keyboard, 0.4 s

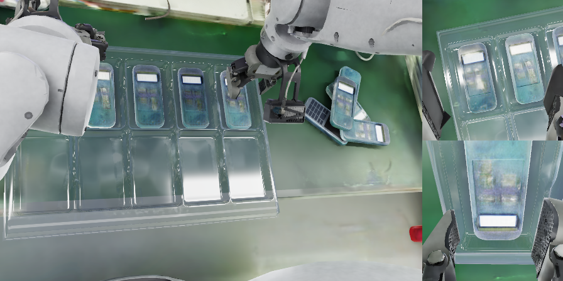R 296 648 354, 2 99 -12, -99 0 -13, 60. L -31 498 317, 4 73 68, 100 0 -6, 77. Camera 704, 31 89 33, 94 -33 0

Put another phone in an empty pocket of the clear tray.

R> d38 r26 k3 e4 z11 L> x1
